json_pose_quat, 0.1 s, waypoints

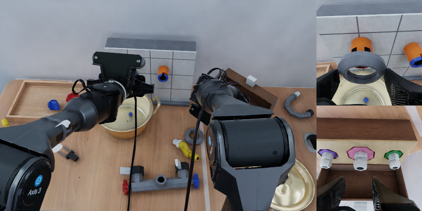R 396 -225 108, 53 -48 -70, 67 74 0, 40. L 400 79 164, 83 -4 -55, -5 -100 0, 66. Camera -133 -41 702, 64 4 -77, 6 -100 0
{"right": {"position": [0.396, -0.225, 0.108], "rotation": [0.360, 0.332, 0.861, -0.138], "gripper": 0.040}, "left": {"position": [0.400, 0.079, 0.164], "rotation": [0.013, 0.880, -0.020, 0.474], "gripper": 0.066}}

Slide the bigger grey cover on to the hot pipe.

{"right": {"position": [0.396, -0.225, 0.109], "rotation": [0.359, 0.330, 0.861, -0.143]}, "left": {"position": [0.404, 0.083, 0.164], "rotation": [0.013, 0.879, -0.021, 0.477], "gripper": 0.026}}
